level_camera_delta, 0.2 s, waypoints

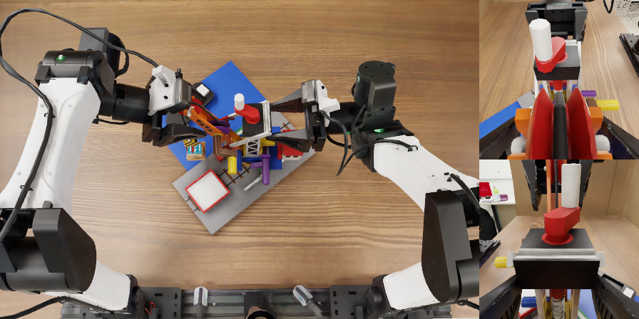R 50 669 288, -100 7 -2, -2 2 100, 54. L -77 633 284, 88 47 1, 2 0 -100, 58. Camera 890, -1 95 31, 100 1 0

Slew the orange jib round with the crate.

R500500500500500500494 L500498500501500500501
